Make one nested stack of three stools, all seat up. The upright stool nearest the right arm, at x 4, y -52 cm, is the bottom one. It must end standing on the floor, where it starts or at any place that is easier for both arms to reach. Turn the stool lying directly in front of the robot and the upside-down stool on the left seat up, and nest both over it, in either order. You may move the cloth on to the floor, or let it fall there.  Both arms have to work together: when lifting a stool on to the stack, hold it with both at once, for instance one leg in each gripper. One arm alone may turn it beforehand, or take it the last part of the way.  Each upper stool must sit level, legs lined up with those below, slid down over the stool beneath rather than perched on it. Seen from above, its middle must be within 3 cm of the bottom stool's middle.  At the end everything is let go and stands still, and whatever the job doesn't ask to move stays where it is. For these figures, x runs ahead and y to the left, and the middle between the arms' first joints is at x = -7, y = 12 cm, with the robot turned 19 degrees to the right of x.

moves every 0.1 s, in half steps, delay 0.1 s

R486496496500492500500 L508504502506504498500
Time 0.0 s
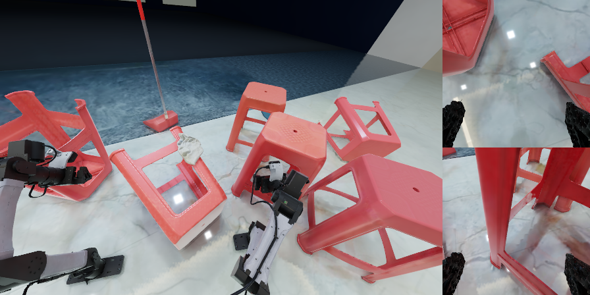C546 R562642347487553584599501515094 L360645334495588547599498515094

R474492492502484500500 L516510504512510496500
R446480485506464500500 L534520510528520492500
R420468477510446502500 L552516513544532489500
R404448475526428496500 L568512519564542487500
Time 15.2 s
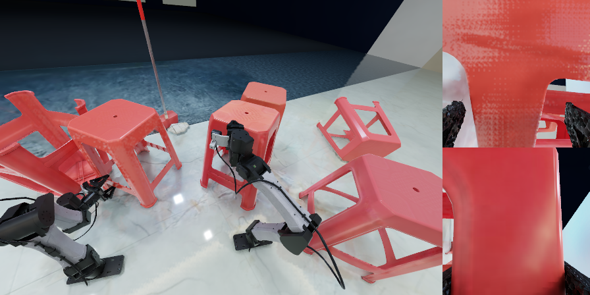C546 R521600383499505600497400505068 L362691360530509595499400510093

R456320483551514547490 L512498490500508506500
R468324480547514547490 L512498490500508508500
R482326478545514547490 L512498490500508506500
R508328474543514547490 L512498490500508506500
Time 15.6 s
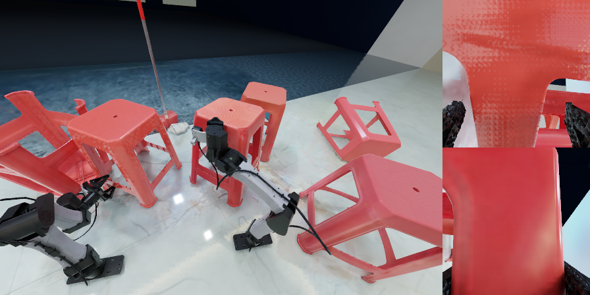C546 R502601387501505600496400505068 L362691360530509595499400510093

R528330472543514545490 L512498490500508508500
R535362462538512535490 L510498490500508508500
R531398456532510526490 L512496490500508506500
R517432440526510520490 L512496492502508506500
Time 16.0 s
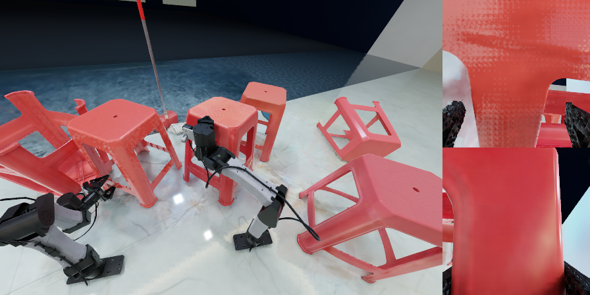C546 R494602388504504600498400504068 L363691360530509595499401510093

R501460430520508514490 L512496492502508508500
R497478424514504512514 L512496492502508508500
R491496422506500508509 L512496492502508506500
R489504428502496504521 L512496492502508506500
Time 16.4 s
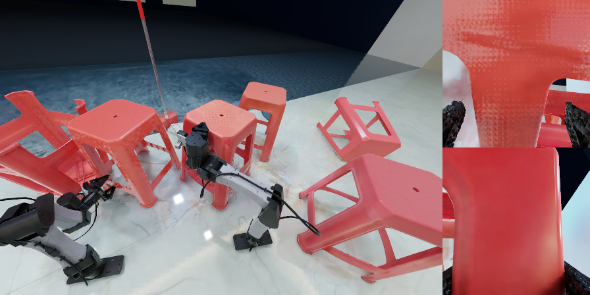C546 R489607380508500600498400500073 L363691360530509595499401510093

R499498448502502508512 L510494492502508508500
R518490470504506510512 L512496492502508508500
R518496480502506508505 L510496492502508508500
R518490488502504508500 L510496492502508506500
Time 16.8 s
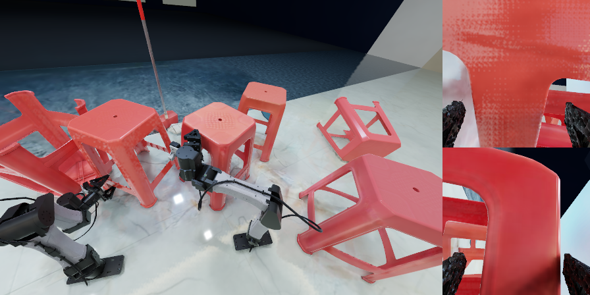C546 R484612373506501600495400501092 L363691360530509595499401510093

R520484492502502508500 L510496492502508506500
R518484492502500506500 L510494492502508508500
R516484494502500506500 L510496492502508508500
R518484494 L510496492502508508500
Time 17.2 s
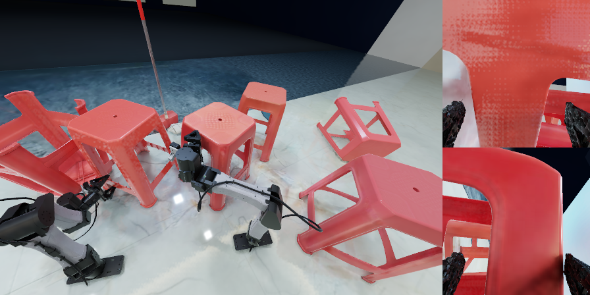C546 R484612372508501600496400501094 L363691360530509595499401510093

R518484494 L510496492502508508500
R518484494 L510496492502508508500
R518484494 L510496492502508508500
R518484494 L508496492500506506500
R516484496 L508496494
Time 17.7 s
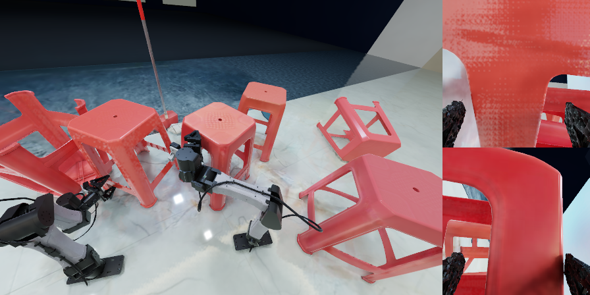C546 R484612372508501600497400501094 L363691359532509594501400509093

R512484496 L506500496
R506488498 L504504498
R502492500 L504506498
R502494500 L504504498
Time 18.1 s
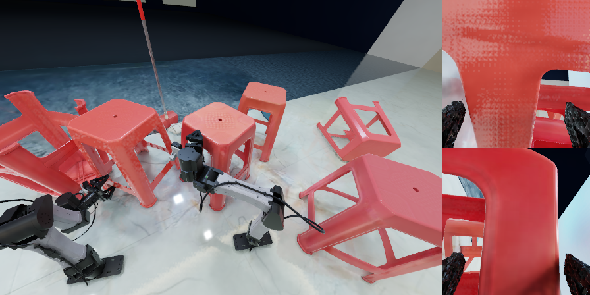C546 R486611371508501600498400501094 L363690359533509594503400509093

R502494500 L504504498
R502494500 L502504498
R502494500 L502504498
R502494500 L502504498
R502494500 L502504498
R502494500 L502504498
R500494500 L502504498
R500496500 L502504498
hold
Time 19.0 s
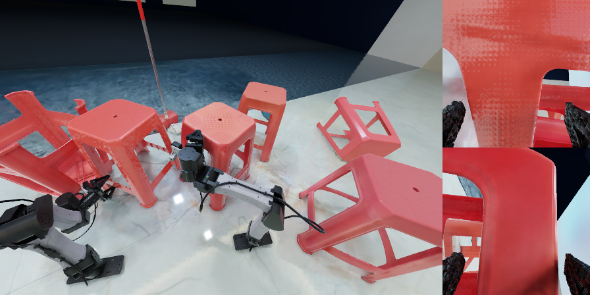C546 R486611371508500600498400501094 L364690359533509594502400509093

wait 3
R498496484500496500500
R496496468500492500500
R493498430500484500500
R493504404500478498500
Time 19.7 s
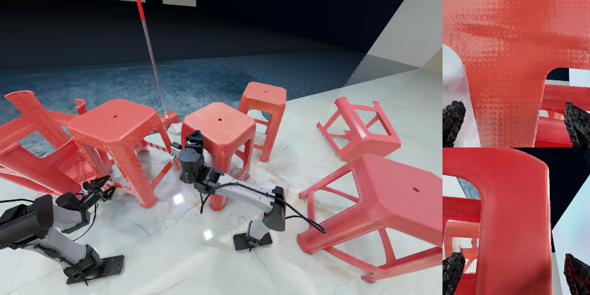C546 R486609368505500600500400500094 L364691358533510594502400510093

R483526414498478514500
R471544438494482530500
R456568479489486552500
R442586499485488568500
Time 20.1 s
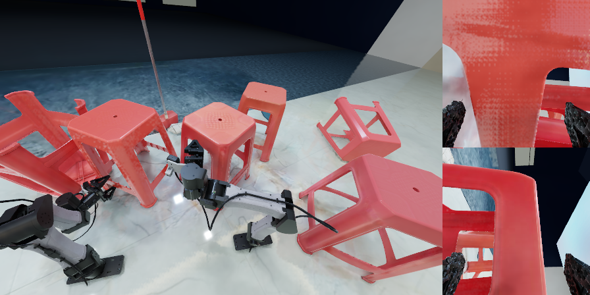C546 R483611355491501600509400501094 L364691358533510594502400510093

R432596509481486578500
R418604513479482584500
R412606513475480588500
R414602513473480592500
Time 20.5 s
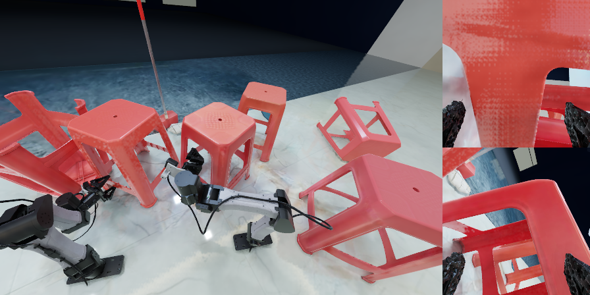C546 R476624355485504599543410510094 L364691358533510594502400510093

R416598513469480596500
R420598515467482596500
R422600517463482596500
R422602515461484595500
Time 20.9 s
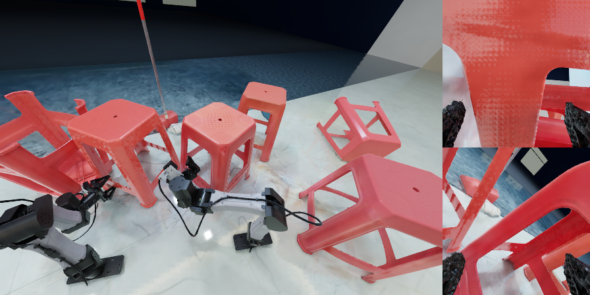C546 R466637355474509596576440526094 L364691358533510594502400510093

R424600515459484595500
R424600513457484595500
R426600513453484595500
R426598511451484595500
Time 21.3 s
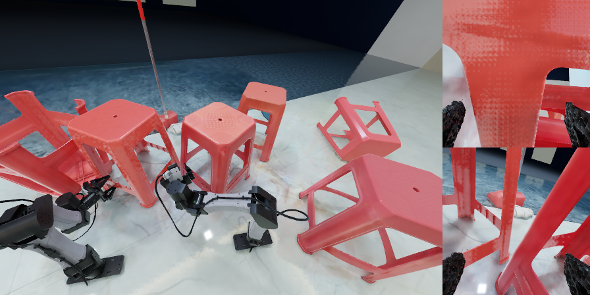C546 R456651356463513592591484539094 L364691358533510594502400510093

R428596511449484593500
R430596509447484591500
R432596509445484591500
R434596509443484591500
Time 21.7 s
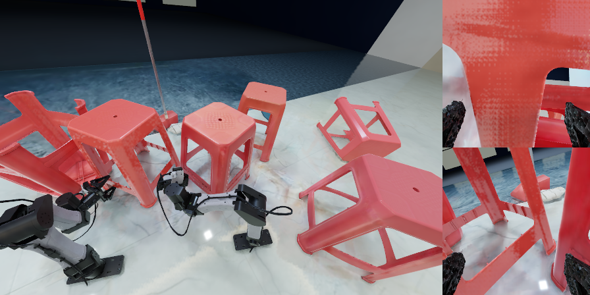C546 R446664357451516586584533542094 L364691358533510594502400510093

R436594507441484589500
R438594505439484587500
R438590505437482587500
R438590505435482587500
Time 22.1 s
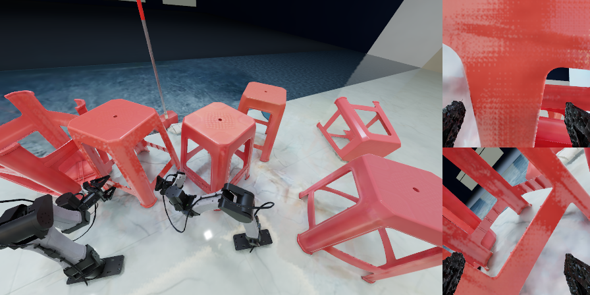C546 R437676357440516578559575530094 L364691358533510594502400510093

R442584505439482579500
R444572505443482575500
R452546505455484563500
R456524507467488552500
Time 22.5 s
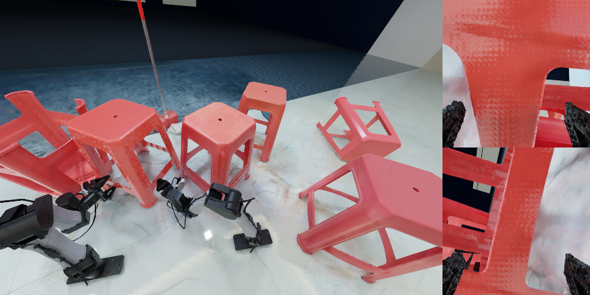C546 R431690357430516570528596506094 L364691358533510594502400510093

R470508506480490536500
R478502506490494522500
R488506506496496512500
R490510510500496506500
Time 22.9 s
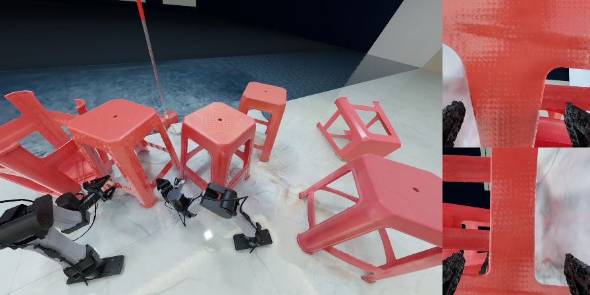C546 R427690357426512566511599495094 L364691358533510594502400510093

R490512510
R492514510
R492514510
R492516510
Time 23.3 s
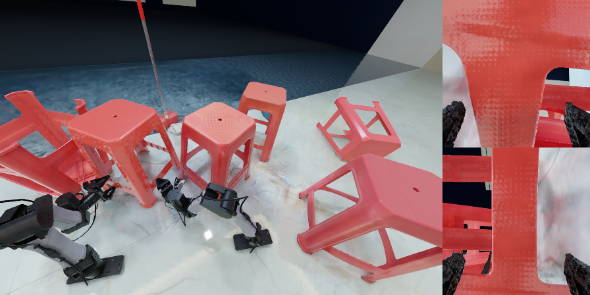C546 R427690357425511565510599494094 L364691358533510594502400510093

R492516510
R492516510
R492516510
R492516510
R494516508
R498510504
hold
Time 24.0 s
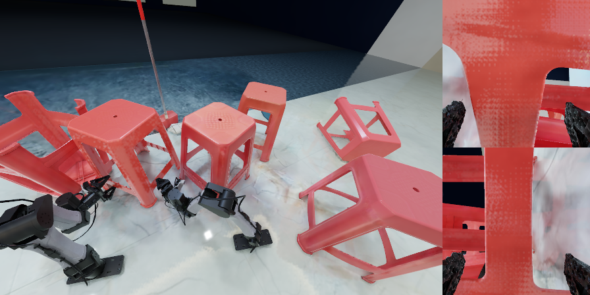C546 R426692358425511565509599494094 L364691358533510594502400510093

R498496500
hold
hold
hold
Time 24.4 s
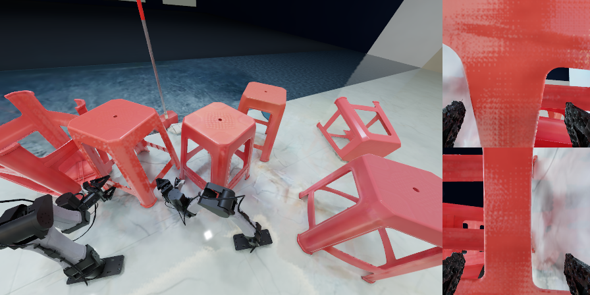C546 R426692358424510564508599494094 L364691358533510594502400510093

hold
R496500506 L500502500502502500500
R492500512 L498506502502504502500
R482500522 L498510502504506504500
R476502530502500498500 L494512504504506506500
R472508532 L492512506504506504500
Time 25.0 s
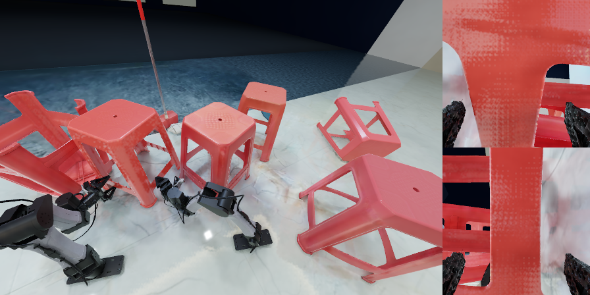C546 R424689361424507565506600496094 L364691358535510593503400509093

R474514532498498494500 L492506508506504504500
R480522524498498490500 L492500510506502504500
R484524516496498490500 L490496510506500506500
R490528506496498488460 L490496510506500506460
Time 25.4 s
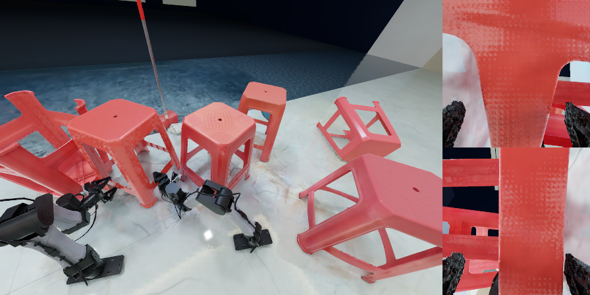C546 R420687366424504565503600497094 L365693357537510592502401510093

R494528500496498488460 L490496510506500504460
R498526498496498490460 L490496510506500504460
R500512498498500494460 L490498510504500504460
R500506498500500496460 L490506508500498500460
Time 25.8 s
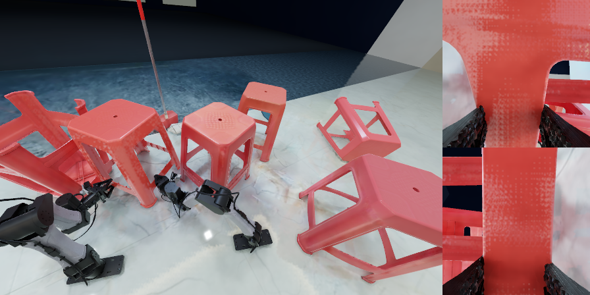C546 R419690367424507565506600496045 L365691358537509592505400507046

R500506500500500496460 L490506508500498500460
R500506498500500496460 L490506508500498500460
R500506500 L490506508
R500506500 L490506508
R500506500 L490506508
R500506498 L490506508
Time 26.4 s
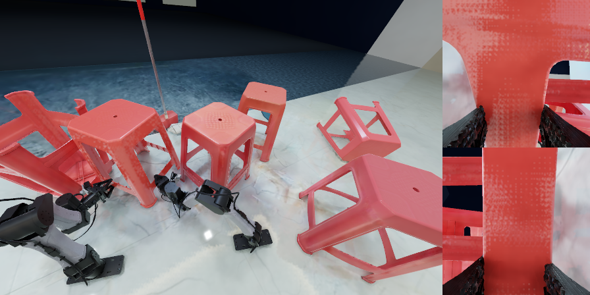C546 R419690367424507565506600496045 L365691358537508592504400507046

R500506500 L490506508
R500506500 L490506508
R500506500 L490506508
R500506498 L490506508
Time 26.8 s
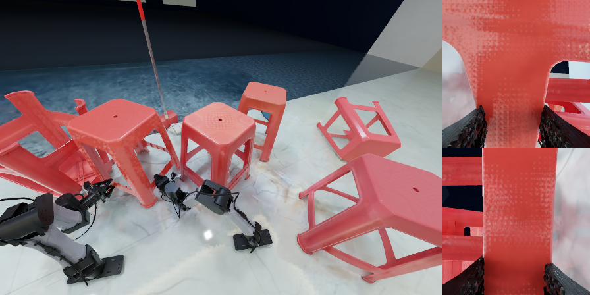C546 R419690367424507564506600496045 L365691358538508592504400507046

R500506498 L490506508
R500504500 L490506508
R500506500 L490506508
R500506498 L490506508
R500506500 L490506508
R500504500 L490506508
R500504498 L490506508
R500506500 L490506508
R500504500 L492506508
R500506498 L490506508
R500506500 L490506508
R500504500 L490506508
R500504498 L492506508
R500506498 L490506508
R500506500 L490506508
R500506500 L490506508
R500506498 L490506508
R500506500 L492506508
R498466498504500504490 L496476504506498506490
R498426498508500512490 L500448500512500510490
R502368496514498518490 L506404494520498512490
R508312494520496524490 L510360490528494516490
R524252488532492528490 L524314474542490517490
R538200479544490531490 L537276461556488519490
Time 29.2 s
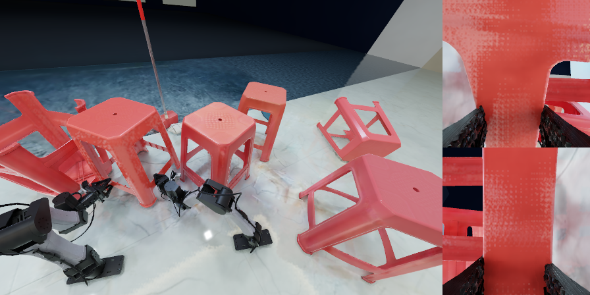C546 R419685367423507563505600495045 L365686356536509593504400508046

R552190473550488529490 L547270449562484517490
R564198469552488527490 L559280443562484513490
R568214467550488523490 L565300439560486507490
R570226465548488521490 L565314437558486503490
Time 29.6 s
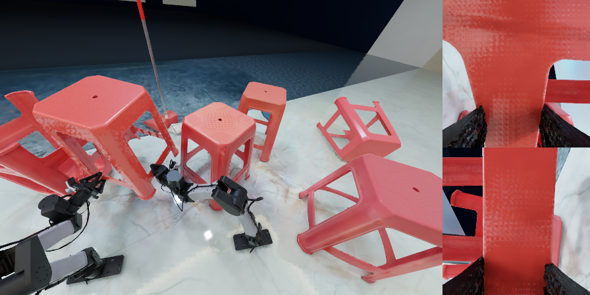C546 R423659365418499557505599509045 L370661350526494596504400493046

R568232465546492521490 L559322443556490501490
R564230465546494521490 L553320447556494501490
R554222467544500523490 L541312457556498501490
R552210467544502525490 L534296466556502503490
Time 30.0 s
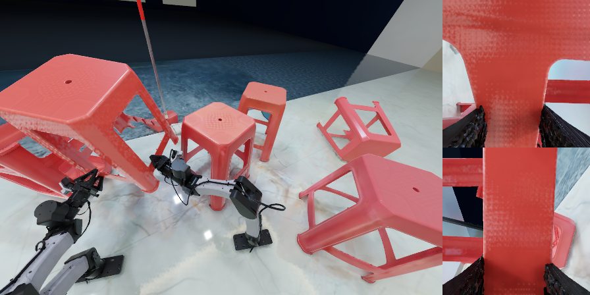C546 R428639363415497552509597521045 L376646346519482596499402481046

R554198467546508529490 L528278476558508509490
R560192465548512533490 L526268480560510511490
R566196465546516535490 L524264488560516515490
R568206463545520537490 L522272494556520517490
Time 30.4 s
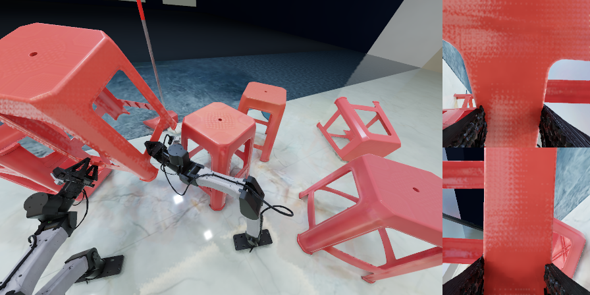C546 R428616365416494554513594530045 L376627349519472594495404472046

R572226465541522539490 L522282498552520517490
R572244471537522540490 L528294502548522519490
R582266473533522542490 L536306502544522519490
R592280473529522542490 L546314503542522519490
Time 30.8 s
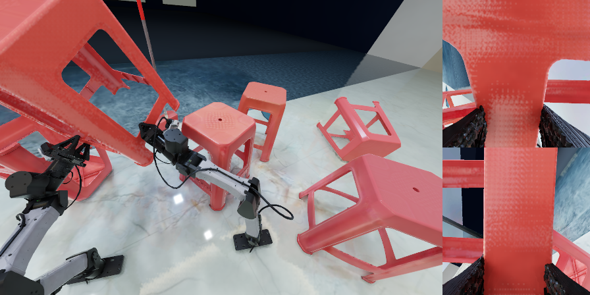C546 R431592366422485561514590541045 L377603356530461587494408461046

R614296468527520542490 L562322497538520519490
R628306468525520542490 L576324493536518518490
R646324464523518542490 L594334483532516518490
R663334460521516540490 L610340477530514516490
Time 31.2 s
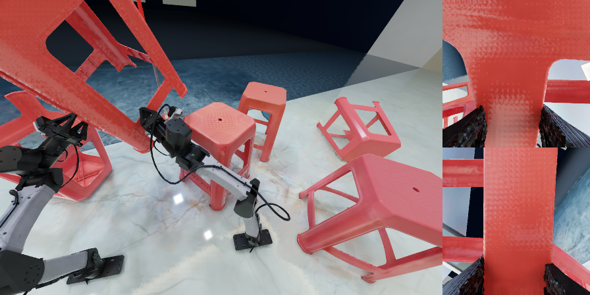C546 R437576367430475567513588546045 L383583364542457580496411454046

R679346452517514538490 L626348468528514512490
R685356448516512536490 L629354460526512510490
R685370444514510532490 L631366456524510506490
R683382444510508530490 L629376454522510504490
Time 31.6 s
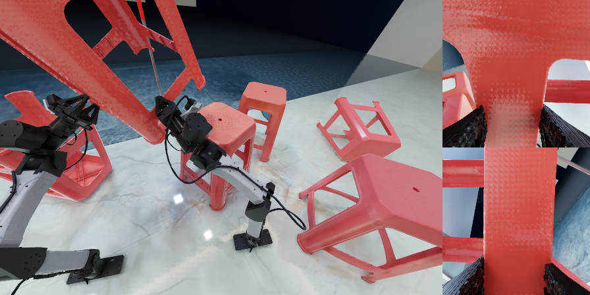C546 R456563365439468572511587549045 L401567368552457574497413451046

R683394444506506526490 L629390450518510498490
R683402442504506524490 L625398446514508494490
R681410440500504520490 L623410444512508490490
R679416438498504518490 L619416442508510486490
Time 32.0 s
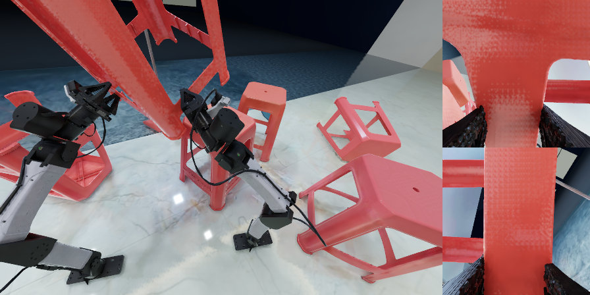C546 R478554361444467576513587548045 L423557367557458570495413451046

R675422438496504516490 L613428440506510480490
R671428436496504514490 L609434439504512478490
R659438436496504514490 L597446439502510476490
R647448436496504514490 L587450439502510476490
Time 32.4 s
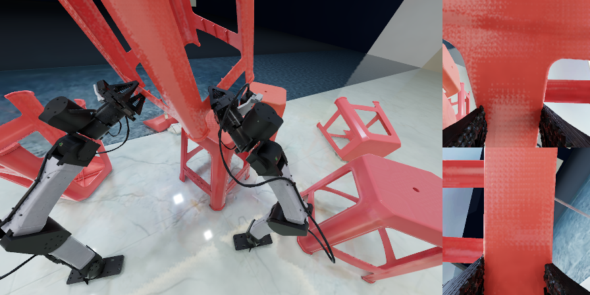C546 R499549358447474581519589541045 L445555366559460570489410458046

R619456442500502516490 L561454441504510478490
R597460447502500518490 L539454447508508480490
R569456453508498520490 L509446450512506482490
R551446455514496522490 L491434448518504482490
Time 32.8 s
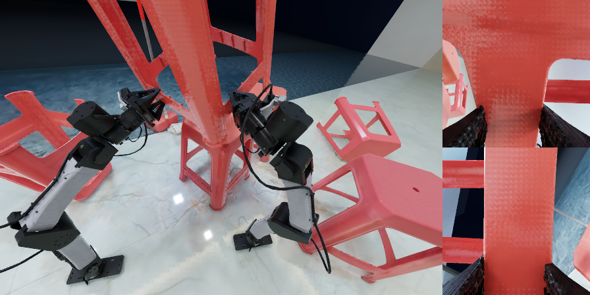C546 R513551355450483585523592532045 L459560365561465571485407467046

R543438453518496522490 L481424446522502482490
R541434451522496522490 L479418442526502482490
R541432449522496522490 L479416442526502482490
R541432451522496522490 L479416442526502482490
